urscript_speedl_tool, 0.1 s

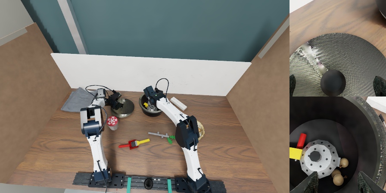R 111 712 575, 24 77 59, 93 -2 -36, 41. L -198 786 636, 57 63 53, 68 1 -73, 80. Camera 882, 2 74 67, 100 -2 0

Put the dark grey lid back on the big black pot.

speedl(in_tool([0.000, 0.000, 0.000, 0.00, 0.00, 0.00]), a=5) # right
rq_move(138) # right
speedl(in_tool([-0.005, -0.003, 0.048, 0.02, 0.06, 0.04]), a=5) # left
rq_move(29) # left
